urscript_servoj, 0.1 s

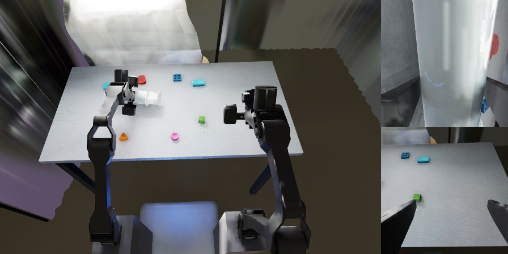R joints 0 70 74 -44 0 1, 355 -251 290, 77 0 -63, -1 -100 -1, 86. L joints -1 145 126 -35 4 -84, 629 217 53, 59 -10 -80, 79 -13 60, 63. Camera -112 -34 918, 54 -2 -84, -4 -100 0
servoj([-0.0005, 1.2249, 1.2967, -0.7613, -0.0010, 0.0157]) # right
rq_move(0) # right
servoj([-0.0254, 2.5361, 2.2038, -0.6060, 0.0765, -1.4607]) # left
rq_move(67) # left

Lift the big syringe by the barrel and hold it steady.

servoj([-0.0339, 2.4950, 2.1961, -0.6513, 0.1635, -1.3397]) # left
rq_move(97) # left
